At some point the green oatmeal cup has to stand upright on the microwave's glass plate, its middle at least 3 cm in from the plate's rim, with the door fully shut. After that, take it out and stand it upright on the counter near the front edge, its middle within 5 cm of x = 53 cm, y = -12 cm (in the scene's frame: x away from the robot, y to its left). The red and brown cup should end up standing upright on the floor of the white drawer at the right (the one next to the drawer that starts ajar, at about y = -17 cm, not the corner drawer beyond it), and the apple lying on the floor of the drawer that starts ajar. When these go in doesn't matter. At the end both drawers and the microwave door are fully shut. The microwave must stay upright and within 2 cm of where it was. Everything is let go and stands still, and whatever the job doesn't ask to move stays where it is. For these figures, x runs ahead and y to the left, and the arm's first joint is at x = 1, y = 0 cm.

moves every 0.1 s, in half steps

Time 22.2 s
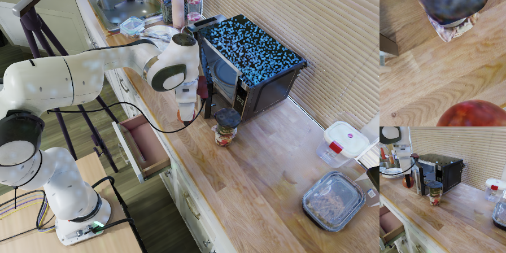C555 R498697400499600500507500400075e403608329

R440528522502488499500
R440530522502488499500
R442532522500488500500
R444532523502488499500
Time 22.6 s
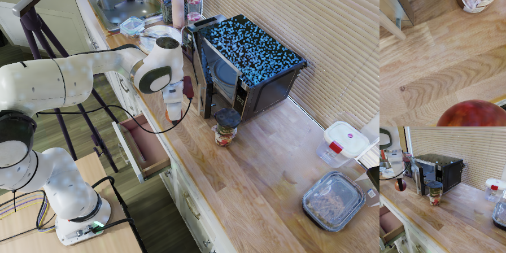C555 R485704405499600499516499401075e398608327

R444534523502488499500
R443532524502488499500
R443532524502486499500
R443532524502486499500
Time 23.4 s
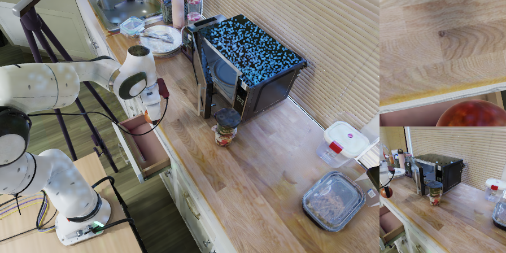C555 R461718415500600500535500406075e394608325

R444532523500488500500
R443534526502488499500
R445538525502488499500
R448542522502488499500
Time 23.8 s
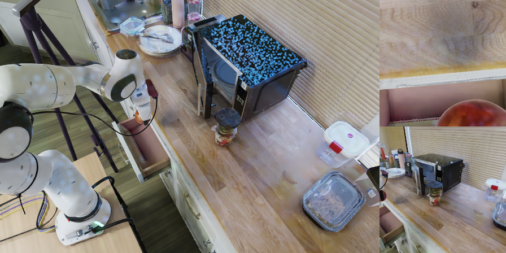C555 R449726419500600500544500410075e394608327

R451542523501490502500
R458550518501492502500
R467558515
R473562513502496499500
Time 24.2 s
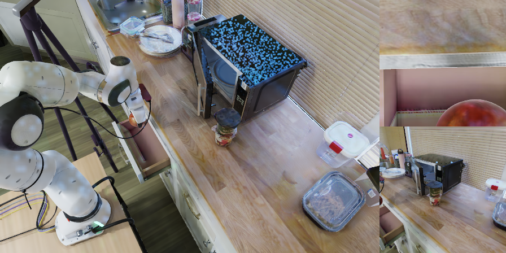C555 R441737423499600499549500413075e398608332

R480566511
R488566508
R493570504
R497570503
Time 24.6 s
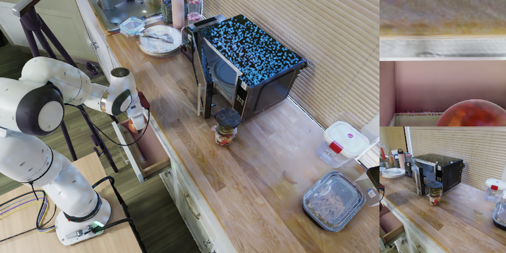C555 R438752424499600500550500414075e406609342

R497570503
R499568503
R501570502
R503570501
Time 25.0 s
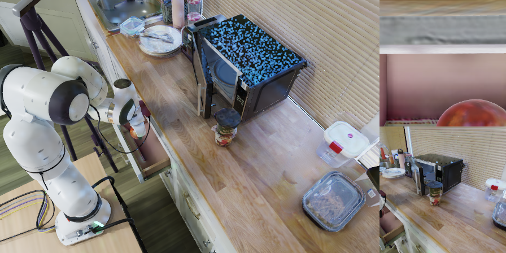C555 R437766424499600500550500413075e416613352

R505568503
R503540503
R501532504
R503530501
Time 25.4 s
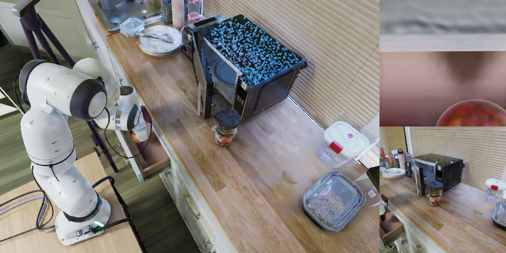C555 R437776424499600500550500413075e424617360

R500542500
R503532501
R505518503
R503514501
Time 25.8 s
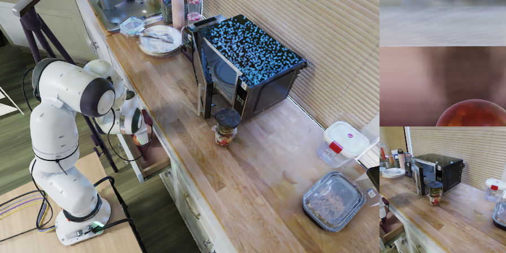C555 R437782424499600500550500413075e427621365

R500518500
R501518502
R503508501
R503508501
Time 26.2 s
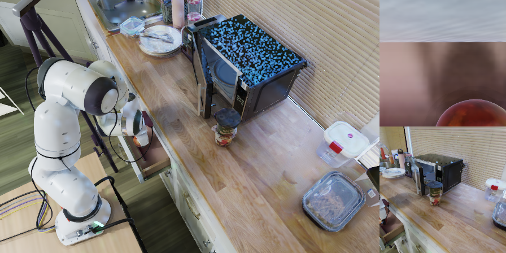C555 R437785425499600500550500413075e428623368

R502512499
R500516500
R501510502
hold
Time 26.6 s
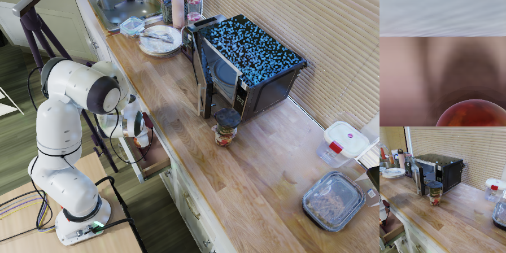C555 R437787425499600500550500413075e429625370

R502496499
hold
hold
hold
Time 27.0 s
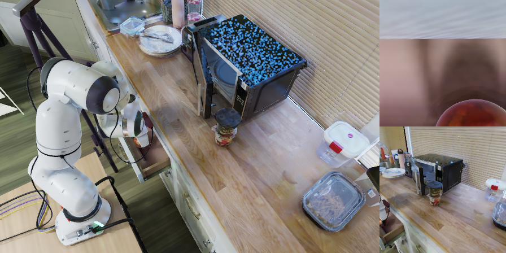C555 R437787425499600500550500413075e429624370

hold
hold
R500500500500500500514
R500500500500500500510
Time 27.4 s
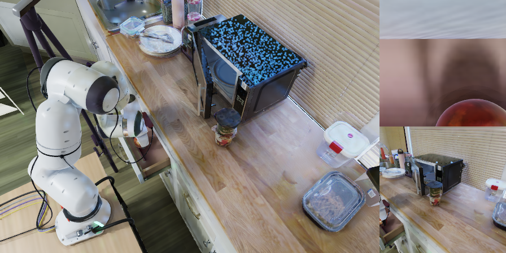C555 R437787425499600500550500413080e429624370

R500500500500500500506
hold
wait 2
R498454501
R496406499
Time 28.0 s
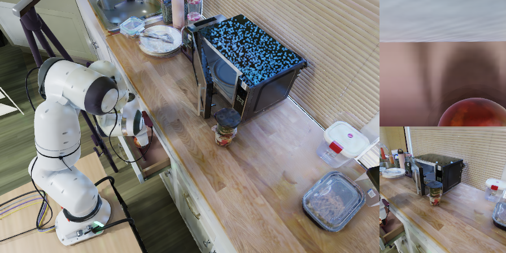C555 R437781425499600501550501413083e426622366

R478376492499500498462
R456388488498500501463
R431442489499500503460
R432476487499500503474
